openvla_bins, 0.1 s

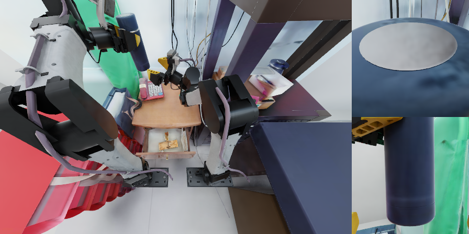R -94 -233 450, -87 -48 -8, 38 -77 50, 93. L -167 -311 378, 74 -47 49, 67 59 -44, 65. Camera 914, -1 -52 -85

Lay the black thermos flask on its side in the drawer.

123 126 128 128 128 128 255 128 128 128 128 128 128 66
